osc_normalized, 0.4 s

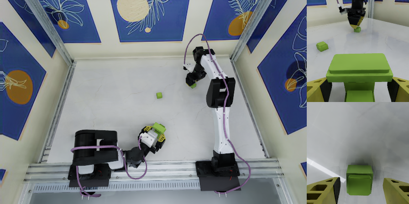R 513 -262 29, 7 4 -100, 57 -82 0, 49. L 167 -21 90, 80 -59 -12, -60 -80 -1, 63. Camera -112 -6 851, 51 0 -86, -2 -100 -1

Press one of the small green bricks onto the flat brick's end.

[0.001, 0.000, -0.004, -0.001, -0.004, 0.000, -0.08, 0.000, 0.000, 0.000, 0.000, 0.000, 0.000, -0.19]
